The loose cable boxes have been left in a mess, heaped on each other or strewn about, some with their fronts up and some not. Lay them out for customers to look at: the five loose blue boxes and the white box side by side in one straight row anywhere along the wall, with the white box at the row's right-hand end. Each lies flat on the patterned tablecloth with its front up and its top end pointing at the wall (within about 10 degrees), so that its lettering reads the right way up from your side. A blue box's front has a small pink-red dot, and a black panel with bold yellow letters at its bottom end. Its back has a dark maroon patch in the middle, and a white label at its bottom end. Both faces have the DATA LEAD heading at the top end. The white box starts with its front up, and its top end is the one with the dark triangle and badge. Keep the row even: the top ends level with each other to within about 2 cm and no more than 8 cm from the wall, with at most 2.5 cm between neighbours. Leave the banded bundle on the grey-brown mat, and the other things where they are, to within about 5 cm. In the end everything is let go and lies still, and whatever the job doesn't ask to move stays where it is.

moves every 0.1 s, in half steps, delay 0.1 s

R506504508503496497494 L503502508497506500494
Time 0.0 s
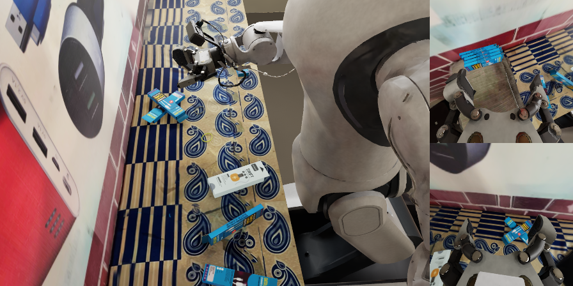C550 R467648442405526480480500598121e606627462 L481646271422557526530499595121e591631297

R512510517507490496494 L505504515494510500494
R525520537515482492488 L510508531487520499488e526476475
R536530552519474488488 L516510545483530498488e534466463
R524522542514484491488 L515512531487522496488
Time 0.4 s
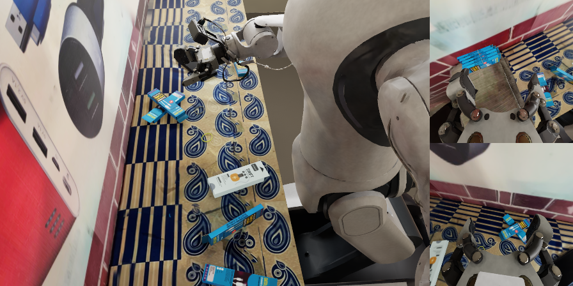C550 R471650446409531473470496595111e607624468 L482647275424558530540505592110e593629294

R523522543517484491488 L512508531489520498488
R534526545519476488488 L516506542484528499488e521466465
R526524543517484491488 L511504532489522498488e525460461
R526524543515482490488 L517512532487522496488
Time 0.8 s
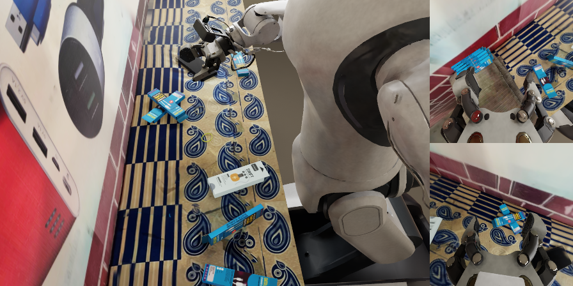C550 R476655454416540465457488589094e608617478 L485648282430562536554513583094e597623289

R534528548517474488488 L517510543483528498488
R524522544517482491488 L514508535489522498488e518448454
R526522543517482491488 L515508533487524496488e511446453
R534526548518474489488 L520514540483530495488
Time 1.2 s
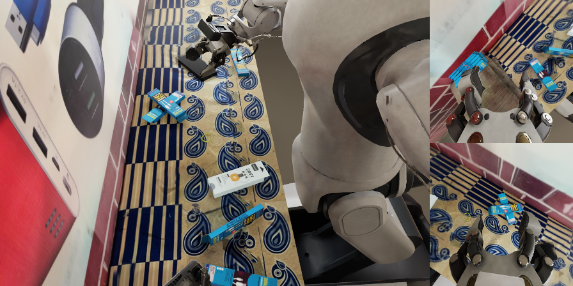C550 R482659462424549457443482580077e608611486 L487649288437566541567520572078e601615281

R526524546515484490488 L515508536489522498488
R526524546515484490492 L514510535489522498490
R534526548517474488500e479446555 L517512543483530498494e493448458
R524522544515482490500e479444555 L515510533487522499500e494448462
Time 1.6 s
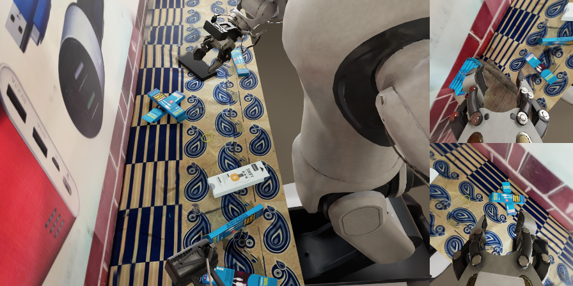C550 R488663471435559452430479569063e606605492 L489650295445571544578525557063e600607274

R528524540517480488500 L517512535489522498500
R536528547519474488500 L520516540484530496500
R526522543514484491500e475446539 L514508535489522498500
R524520542514484491500e469438542 L510508534487522499500e478454465
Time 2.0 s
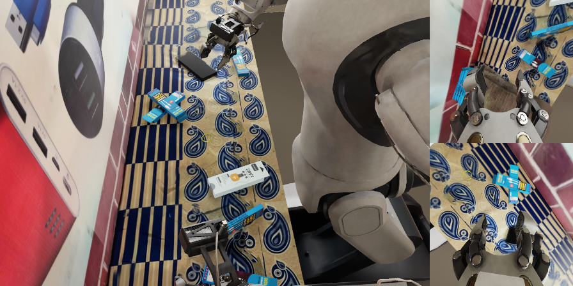C550 R493668480446568451420477555063e601596501 L492652302454576546587529540062e598600268

R540530548519472485500 L514514541484530499500e466440457
R528524540515480490500 L518514533487524496500
R524522542514482491500 L518516533487522496500
R534526548518476487500e470468524 L519518542484528499500
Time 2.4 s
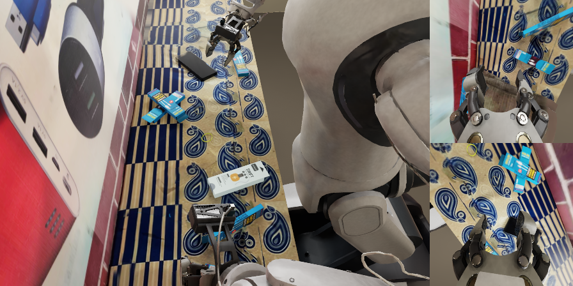C550 R499672488458577451411477540063e596588507 L494654308462580545592531522062e592591262

R526520540515484490500e474472519 L513512534489522500500e455440469
R527520539514482491500 L511512535487522499500e441424464
R536526550517474488500 L521524539481530496500
R526520540514482488500 L518518533489524498500
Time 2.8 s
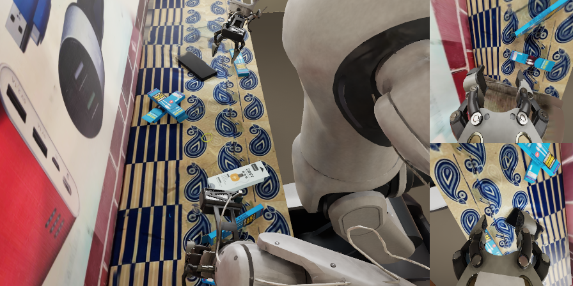C550 R505676496471584455405480524063e591583510 L496657315469585543594533503062e582581257

R525520537514482488500 L517518532489524498500
R534526548517474488500e478498509 L516522539483528498500
R527522541514482491500e489506503 L517518532486524498500
R521518539512484492500 L519520529487526496500
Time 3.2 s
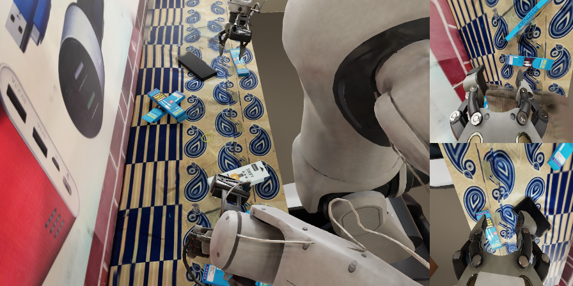C550 R511681506485591461401486507063e586581513 L498661322476589539593532484062e566568254

R530524547517476488500 L518526539484530496500
R525520537514482491500 L519522529487524496500
R525520537514482491500e490508502 L521524533486524498500e419478528
R534524548517474488500e486512503 L520530540482530499500
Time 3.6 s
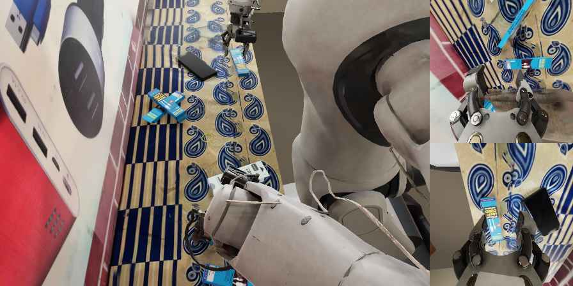C550 R517685514495595469401493492063e583579514 L501664328484593534590528466062e546556258

R518516533510484493500 L517520535489524498500
R508510518507492496500 L518524533489522498500
R511510518507490496500 L517532540483530498500
R510508512506492497500e506516497 L520538552480536498500
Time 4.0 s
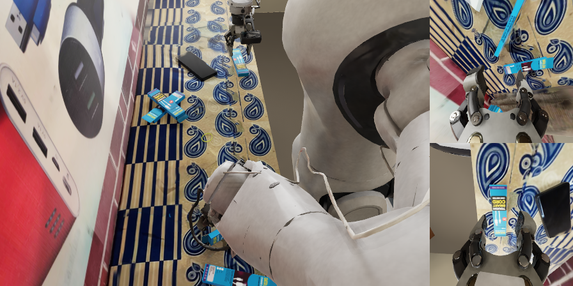C550 R520688520503597477402499481063e581581515 L503669335490596526582523448062e530554267

R506504505e511522494 L517538552480536498500
R497500497 L520538552481536496500
L517534543483532498500
L514524532487522499500
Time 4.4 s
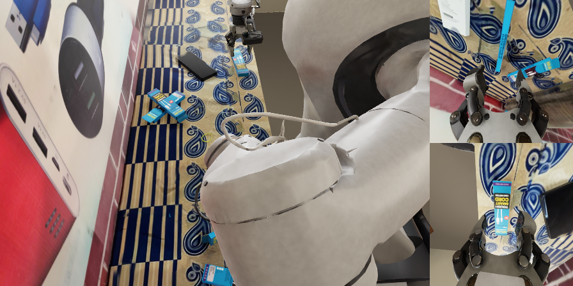C550 R521689522505598479402500478063e582583514 L507676345496599514566513426062e511557283

L511518526490518499500
L508516524492516500500
Re506514497 L505514521493514499500e471496560
Re507514496 L506512517493512499500e475490559
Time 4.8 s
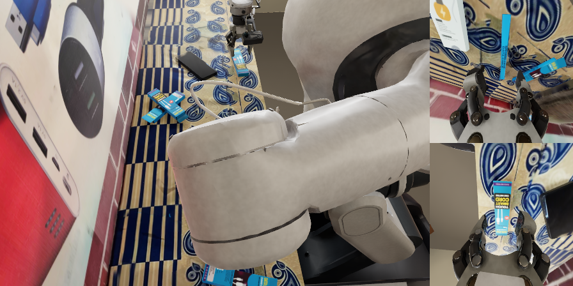C550 R522689522505598479402500478063e582583514 L509680350498600508557507418062e504559294

R496500499 L502510510493510502500
L502508507496508502500
L503508508496506499500
L502506510496506499500e489490541
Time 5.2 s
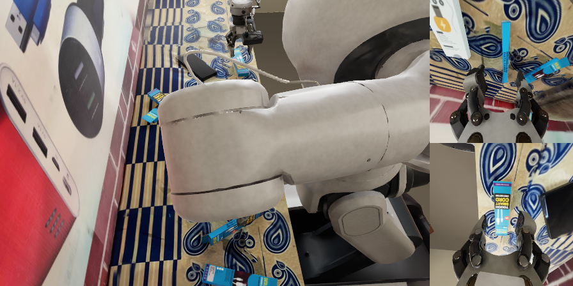C550 R521689521505598479402500478063e583584514 L509682353499600504551504414062e500558302

L502506513497508500500e488488546
L499504504496508502500
hold
hold
